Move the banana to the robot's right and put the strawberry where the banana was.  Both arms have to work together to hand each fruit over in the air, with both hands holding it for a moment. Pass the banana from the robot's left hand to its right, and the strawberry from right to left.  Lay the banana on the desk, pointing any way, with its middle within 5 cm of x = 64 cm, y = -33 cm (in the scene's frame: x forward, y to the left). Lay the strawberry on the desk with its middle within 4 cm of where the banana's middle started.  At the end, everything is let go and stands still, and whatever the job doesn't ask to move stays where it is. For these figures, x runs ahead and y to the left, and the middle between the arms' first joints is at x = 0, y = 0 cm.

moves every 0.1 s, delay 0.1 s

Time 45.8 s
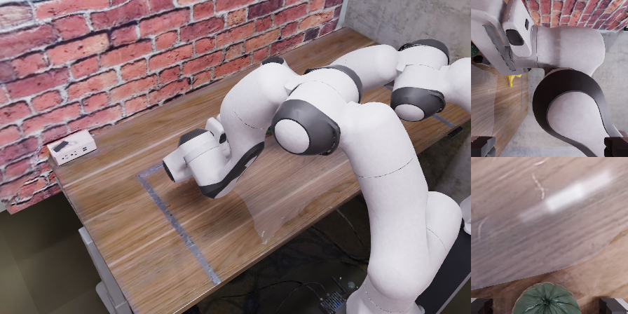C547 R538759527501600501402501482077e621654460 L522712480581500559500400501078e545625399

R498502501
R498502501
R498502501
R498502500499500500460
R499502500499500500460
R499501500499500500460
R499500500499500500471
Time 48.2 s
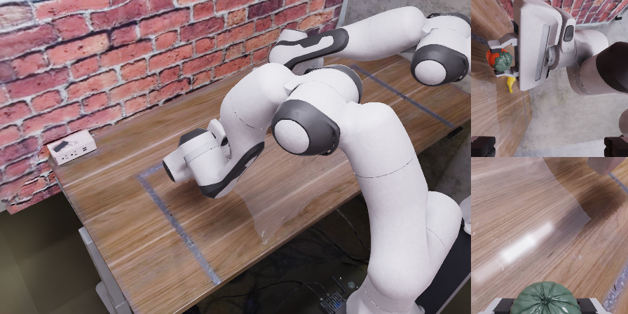C547 R532734516468586460405470512042e633638469 L522712480581501559509401488078e545625398

R510471461477508514490 L500500499506500504500
R510472461477508514490 L500500499506500503500
R511472460478508514490 L499500499505500503500
R511473460478508514490 L499500499505500503500
R511473461478508514490 L499500499506500504500
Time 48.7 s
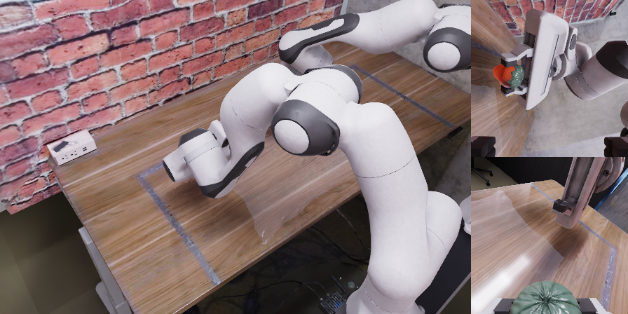C547 R531725505448564443415460533042e639632472 L522712480581500559513402482078e545625398

R511475462478508513490 L499500499506500504500
R511477465479508513490 L500500499506500504500
R512483473485506510490 L500501499504500503500
R512485475485506509490 L500501499504500503500
R511486477485506509490 L499501499504500503500
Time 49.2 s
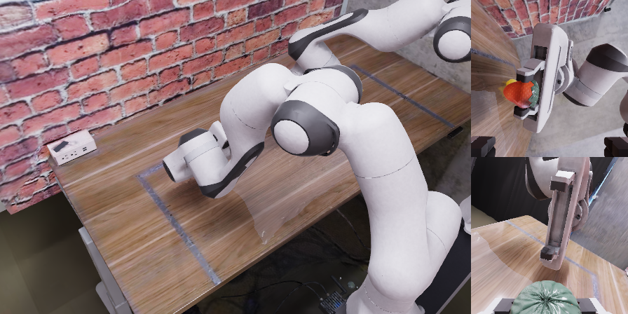C547 R530719497434540436425458551042e643628474 L522712480581500559517404477078e545625398

R510487478487505509490 L500500498504500502500
R511488480487506509490 L499500498503500502500
R510488481487506509490 L500500498503500502500
R510489482486506509490
R510490482486507510490
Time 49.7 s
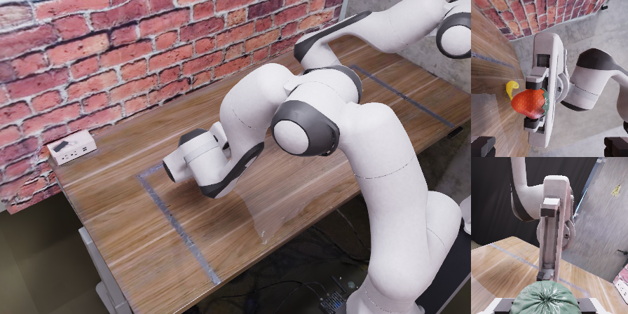C547 R530715492426520436434461564042e645628476 L522712480580500559519405474078e545625398

R510491483485507510490
R510494485488506508490
R509497487491505507490
R508499489494503505490
R507500491497502503490
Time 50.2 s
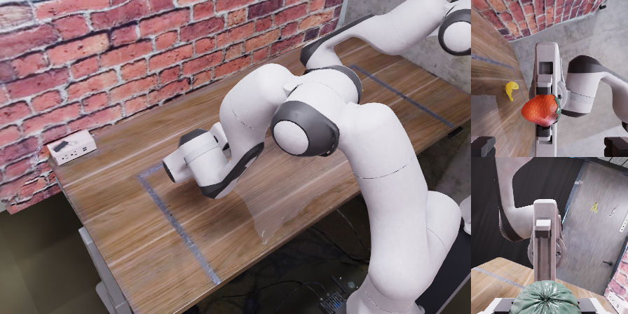C547 R531712489421503439442466574042e647628477 L522712480580500560520406473078e544625398

R506501492498502502490
R505501492498502502490
R505501492499502502490
R505502491
R506502492
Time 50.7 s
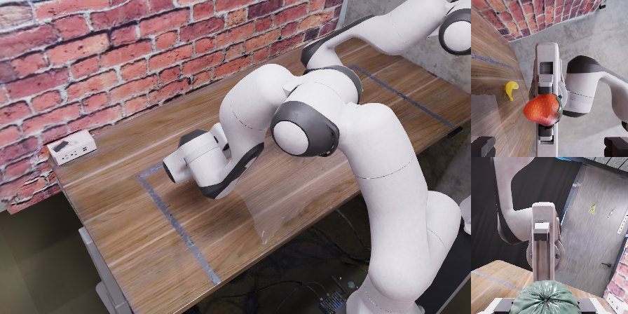C547 R531711489421502439442466574042e647627478 L522712479580500559520406473078e544625398

R506502492
R506502492
R506502492
R506502492
R506502492
R505500495
R504498497
R502496500
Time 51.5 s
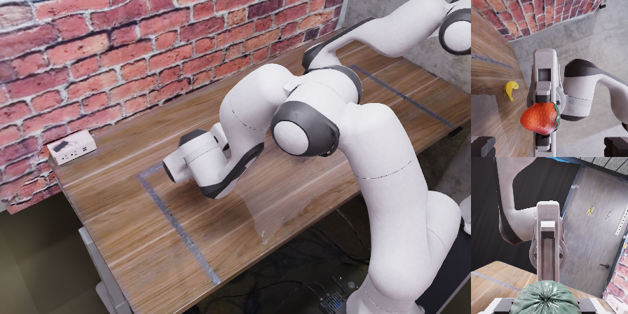C547 R532713487420500440444466575042e647627478 L522712479581500559520406473078e544625398

R501495501
R501495501
R501495500
R501495500
R501496500
R501496500
R501497500
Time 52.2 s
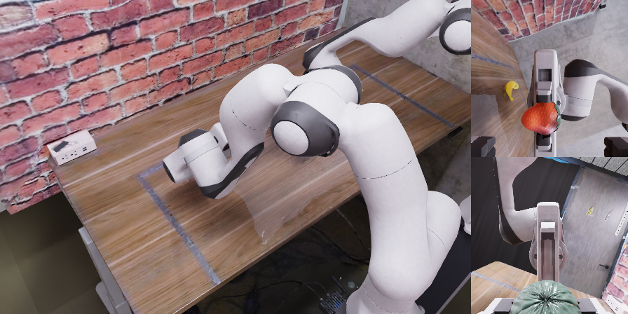C547 R532713487420500441444466576042e647627478 L522712479581500559520406473078e544625398

R501497500
R501497500
R501497500
R501497500 L504503504
R501497500 L509505508
R501498499 L518505516
L524504520
L526503522
L520501518
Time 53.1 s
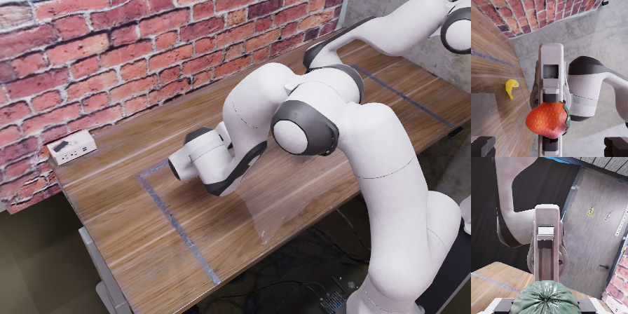C547 R532712487420500440444465575042e648627477 L527713482581501558520406473078e545625399

L516499517
L512498515502496499500
L510498515502496499500
L509498514502496499500
L509498514502496499500
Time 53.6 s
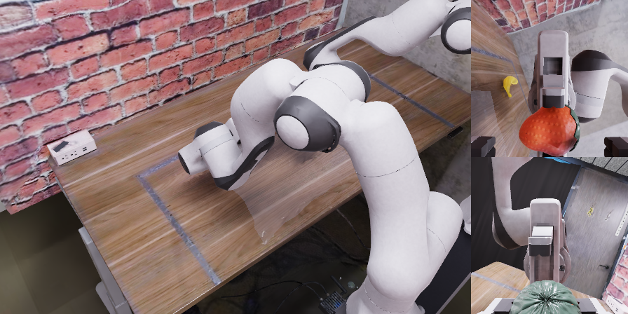C547 R532712487420500441444466575042e648626477 L533714486582502556520406473078e547624400

L507498513502496499500
L507498513501496499500
L507498513501496498500
L506498513502496498500
L504498511502496498500
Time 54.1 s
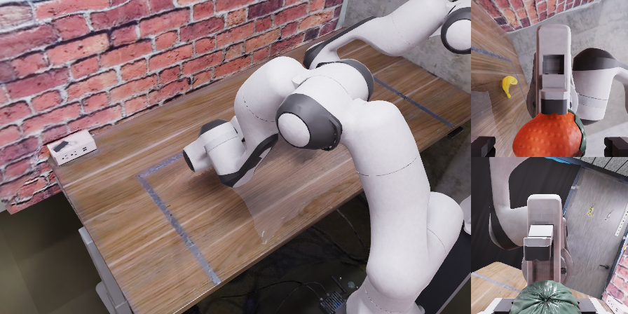C547 R532712487420500441444466575042e648626477 L536714488583502556521406473078e548624401

L502498509501496498500
L500498508501496499500
L500498508501496499500
L500498508501496499500
L500498508502496498500
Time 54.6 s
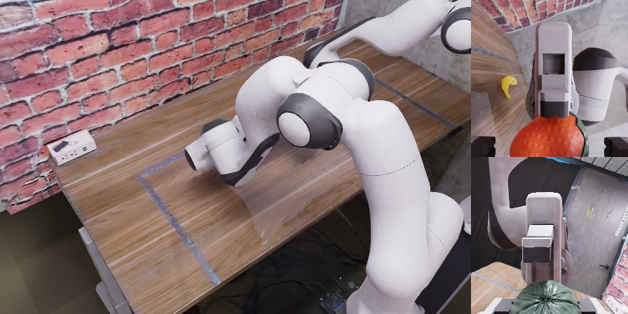C547 R532712487420500441444466575042e648626477 L537714489582502557521406473078e549624401

L500498508502496498500
L500498508502496498500
L500498508502496498500
L500498508502496498500
L501499506501497499500
L500500504
L499501501
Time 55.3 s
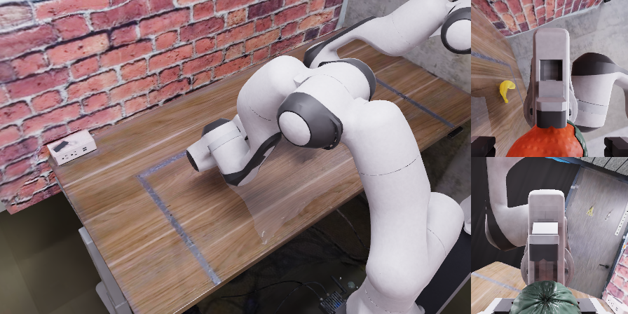C547 R532712487420500441444466576042e648626477 L537713491581500559520406473078e549624401

L498501500
L498501500
L498501500
L497500500
L498500500
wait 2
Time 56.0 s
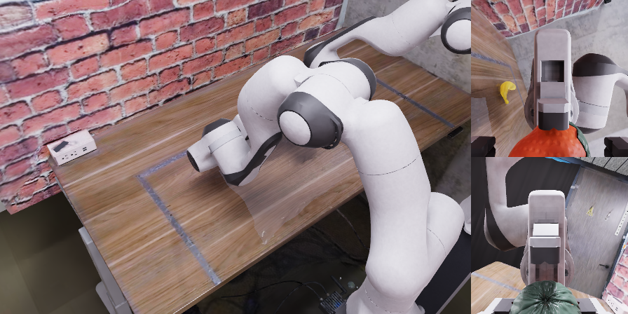C547 R532712487420500441444466576042e648626477 L538713491580500559520406473078e549624402

hold
L499500500500500500460
L499500500500500500460
L499500500500500500460
L500499500500501500467
L500499500500501500467
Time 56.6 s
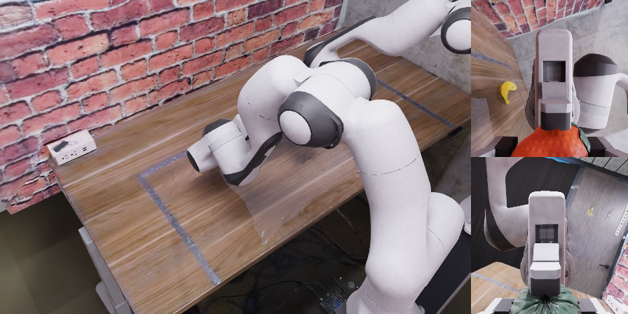C547 R532712487420500441444466576042e648626477 L537713491580500560520406473046e549624402

L500499500500501500467
hold
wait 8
R500500501500500500537
R500501501500500500537
R500501500499500500533
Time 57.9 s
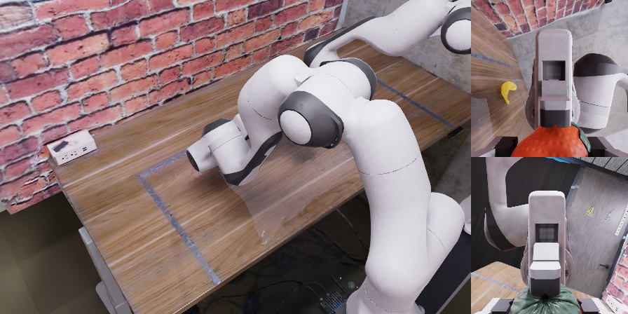C547 R532712487420501441444466576056e648626477 L537713491580500559520406473046e550624402

R500500500499500500512
L498502499
L498502498
L498502499
L499502499
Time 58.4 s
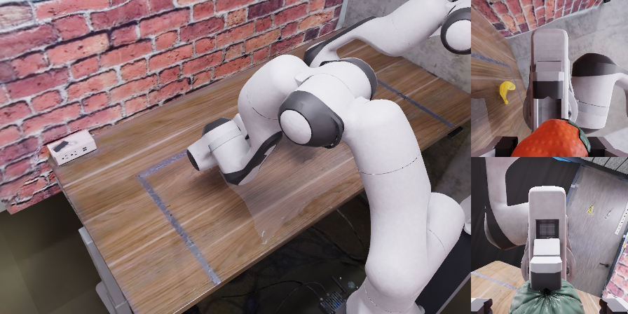C547 R532712487419501441444466576078e648626477 L538713491581500559520406472046e550624402

L499502499
R506499504 L496502497
R511499508 L494502496
R521499515 L486502491
R530498520 L479502487498500501490
R534497520 L471505481494500507490
R536496517 L465507478490501512490
R532496510500497501500 L462508476486501517490
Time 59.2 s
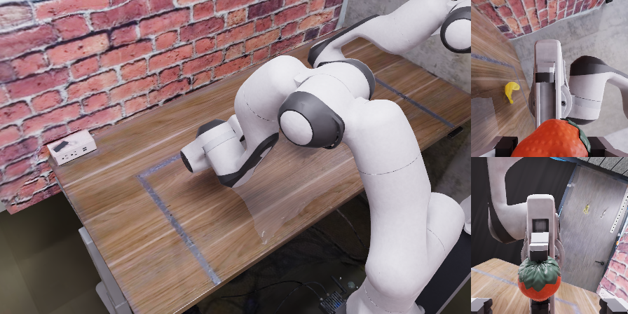C547 R537713494418501443446467577078e649626478 L532713488580504560524406474046e549623401

R526495503500496501500 L461508477483500520490
R520495497500496501500 L463509478482499522490
R515495494500496501500 L464511478481499523490
R513496493501496500500 L466515479481500523490
R513496493501496500500 L467518479481500522490
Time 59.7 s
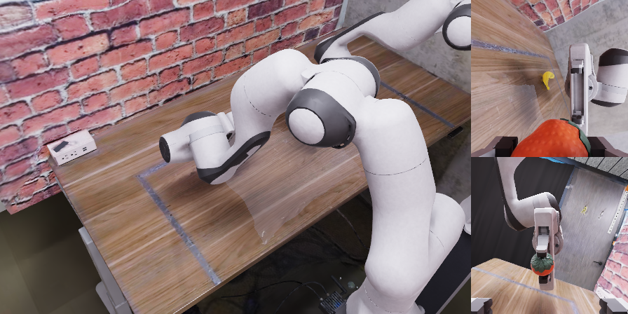C547 R541713497418500443447467578078e651626480 L517717479575536556548413492046e551619398

R513497493501496500500 L467520479481500522490
R513497493500496500500 L465522479481499522490
R513497493500496500500 L465522479481499522490
R513497494500496500500 L464521479481499522490
R513497494500496500500 L464520478482500523490
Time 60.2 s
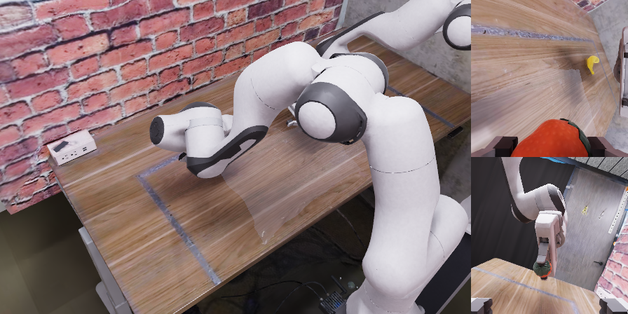C547 R541713497418500443446467577078e651625480 L503723471560567544571430509046e555617398

R513497494500496500500 L464519478482500523490
R512497494500496500500 L464519478482499522490
R512497494500496500500 L464519478482499522490
R511497496 L466523477482499522490
R510497497 L467529477482499522490
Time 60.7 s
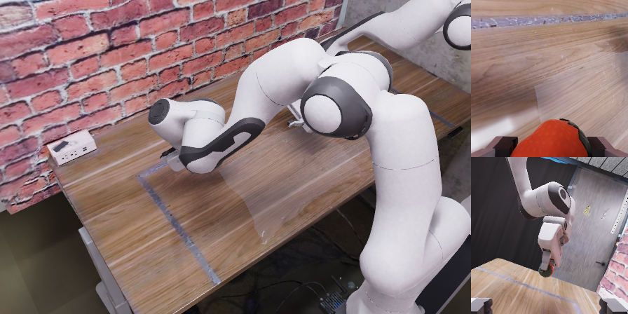C547 R542713497419501442445467577078e652625480 L489729463536589527588458521046e557617400

R510497497 L472540480482499522490
R508497498 L476550482482499522490
R505497498 L484545488485499516490
R502498498 L489547491487500513490
R501498497 L490545493489500511490
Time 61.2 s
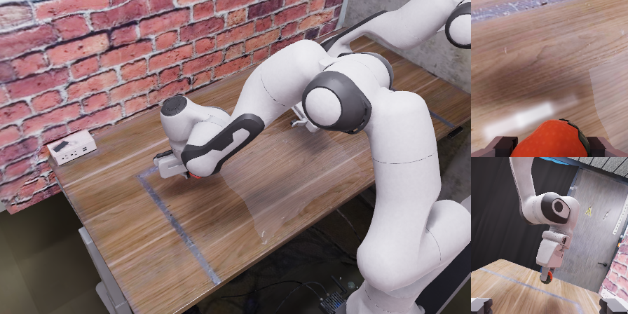C547 R544712496420500441444467576078e653624480 L480739457512599510595486528046e559620405

R501499498 L490543493490500511490
R501499498 L492537493492499509490
R501499498 L494533495494499506490
R501499498 L495529496496499504490
R501499498 L495525497497500503490
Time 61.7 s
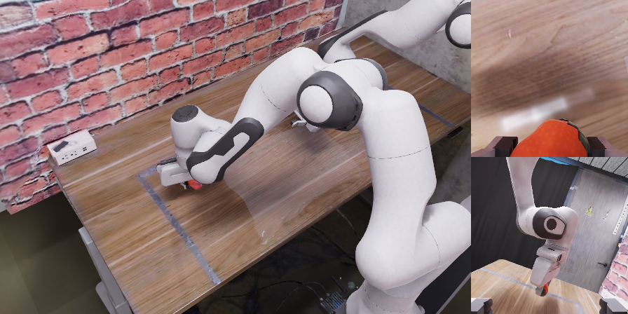C547 R544712496420501441444467576078e653624480 L478750455503600502596497528046e559626412

R500499498 L495523498497500503490
L496522499498500502490
L496521501
L497522502
L496523502
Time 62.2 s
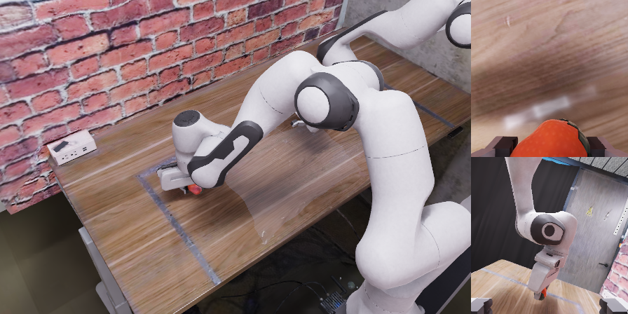C547 R544712496420500440443467575078e653624480 L478753454502600500596498528046e558628413

L496522503
L496520503
L495517503
L495515502
L495514502
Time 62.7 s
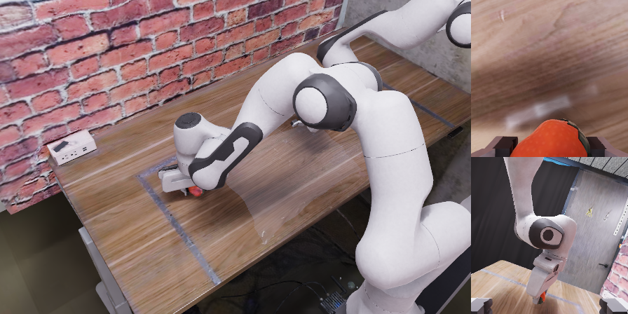C547 R544712496420500440443467575078e653624480 L478755454501600500596499528046e558629414

L495514502500499501533
L496514502500499501533
L496514502500499501530
L496514502500499501509
L496514502
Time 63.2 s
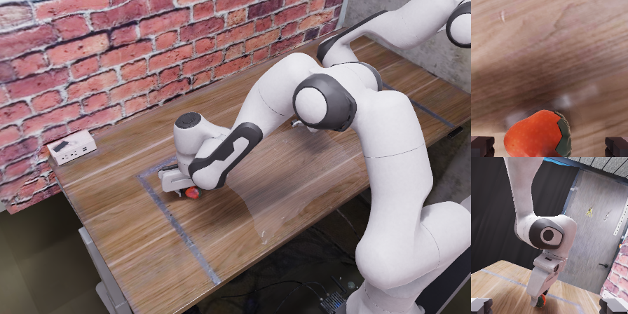C547 R544712496420500440443467575078e653624480 L478755454501600500596499528080e558630414

L496514502
L496513501
L496510501
L496505500
L497501501
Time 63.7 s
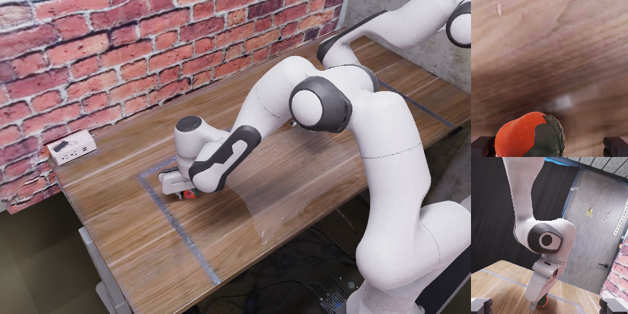C547 R544712496420500440443467575078e653624480 L477759454500600499596500528077e556631415

hold
hold
hold
hold
hold
L500494499
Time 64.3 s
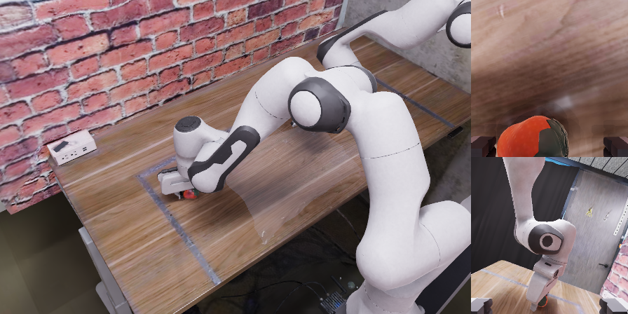C547 R544712496420500440443467575078e653624480 L477759455500600500596500528077e556632415

L501490499
L501475499
L502462499
L503442498
L506427496
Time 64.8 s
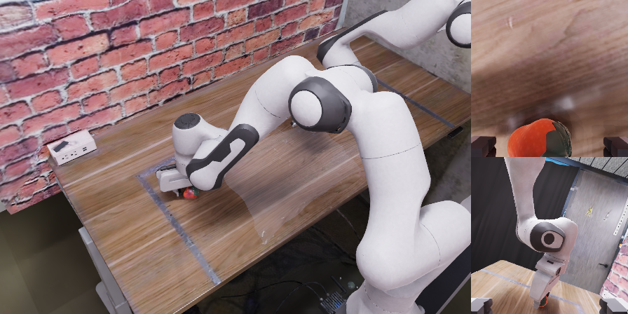C547 R544712496420500440444467575078e653624480 L475756456499600500596501529077e556630414

L509429494
L512439493
L515462491
L517481490
L516493490
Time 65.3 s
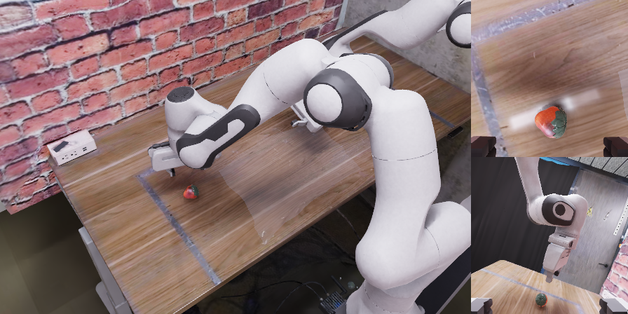C547 R544712496420500440444467575078e653624480 L473736457499600501596501529077e560621407

L515498490498500498500
L514497491
L513495492
L512494493
L512494493
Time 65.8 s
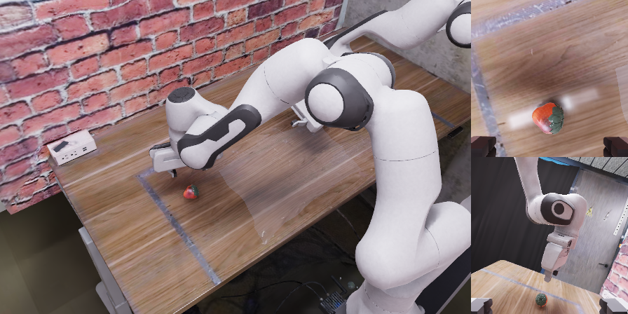C547 R544712496420500440444467575078e653624480 L474735456499600501596500529077e561620407

L512494493
L512494493
L512494493
L512494493
L511494494
L509493495
L505494497
L503496497
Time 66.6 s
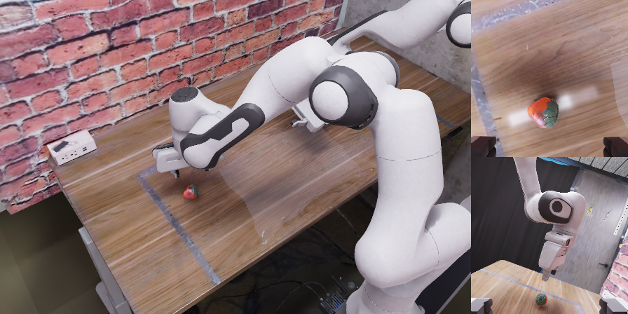C547 R544712496420500440444467575078e653624480 L476735455500600500596500529077e562619407

L501498498
L501498498
L501498498
L501498499
L501498499
L501498499
L501498499
L501498499
L500498499
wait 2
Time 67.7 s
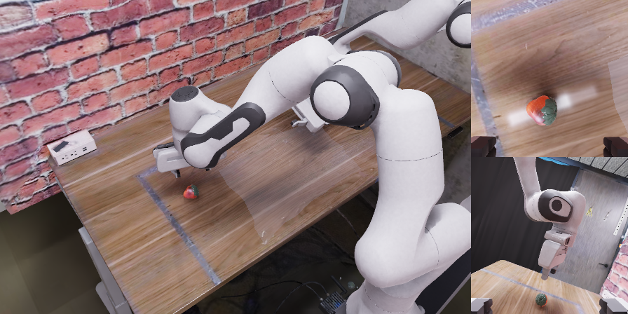C547 R544712496420500440444467575078e653624480 L477734455500600500596500529077e563618406

hold
hold
hold
hold
hold
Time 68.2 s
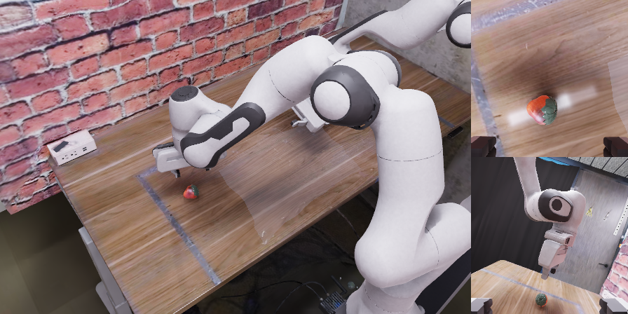C547 R544712496420500440444467575078e653624480 L477734455500600500596500529077e563618406

hold
hold
hold
hold
hold
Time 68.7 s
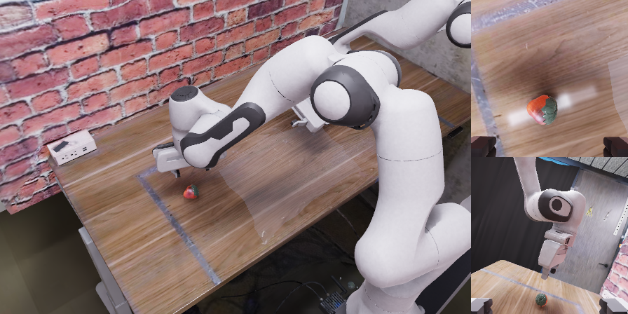C547 R544712496420500440443467575078e653624480 L477734455500600500596500529077e563618406

hold
hold
hold
hold
hold
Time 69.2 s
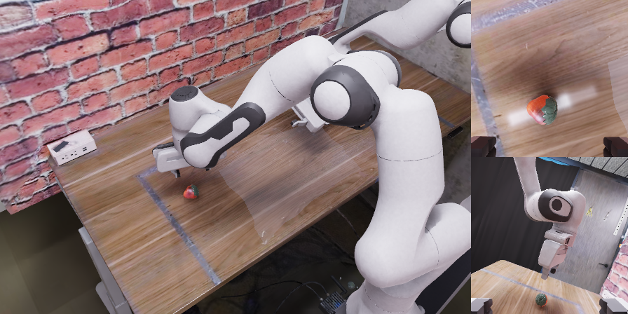C547 R544712496420500440443467575078e653624480 L477734455500600500596500529077e563618406

done
